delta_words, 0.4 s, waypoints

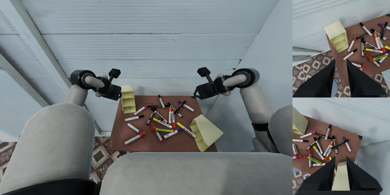R 274 413 428, -19 82 54, 94 0 34, 30. L -156 418 426, 20 82 53, 94 -1 -34, 30. Base. Camera 641, 0 72 70, 100 0 0

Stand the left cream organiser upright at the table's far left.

R right 0 open 1 L right 0 tipaway 0 close 1 B519501499
